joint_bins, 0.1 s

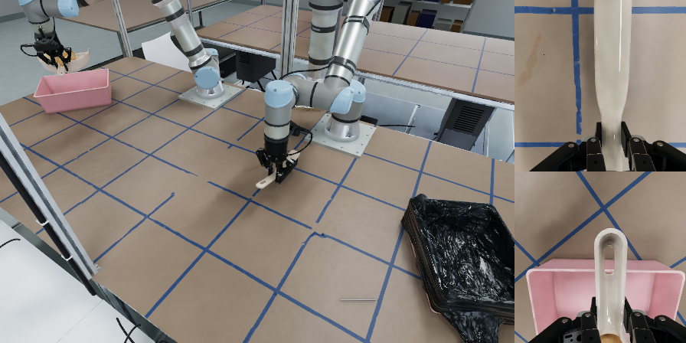R joints 39 -68 82 -106 -100 -104, 480 -821 215, -10 -13 -99, 80 -60 0, 30. L joints -84 -98 -120 -50 90 -175, 479 293 85, 0 0 -100, -1 100 0, 26. Camera 1158 643 763, -64 -40 -65, -53 85 0

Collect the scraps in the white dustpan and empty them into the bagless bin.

124 128 127 130 137 125 0 128 126 127 131 128 128 0
